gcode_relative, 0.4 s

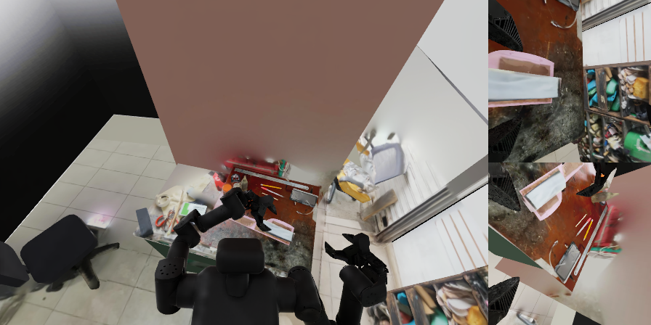R 268 -441 175, 75 29 -60, 39 -92 3, 95. L 360 -191 84, -26 -69 -68, -94 34 2, 95. Camera -108 -12 1156, 64 0 -77, 3 -100 2

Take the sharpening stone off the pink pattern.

T2 G91 G1 X-4.4 Y-2.4 Z-24.9 A5.3 B-2.6 C-2.7 S94.6
